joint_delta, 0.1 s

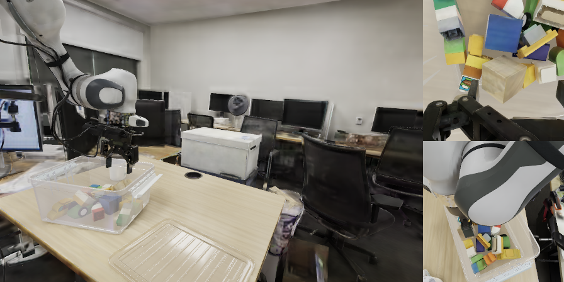R joints -3 10 11 -135 3 143 -12, 497 81 133, -4 5 -100, -32 95 6, 86. Camera 123 -577 433, 80 56 -24, 59 -81 7

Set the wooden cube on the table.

R492527501485518550474501
